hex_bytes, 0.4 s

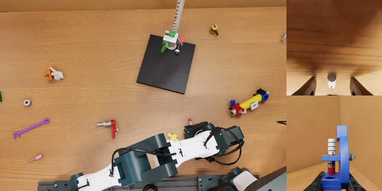R 571 632 271, 42 -5 91, 91 5 -42, 25. L 189 914 181, -11 87 49, -98 0 -22, 40. Camera 928, 0 95 32, 100 0 0

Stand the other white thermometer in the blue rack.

800800800800800800FFF8008008008037ED802FFF
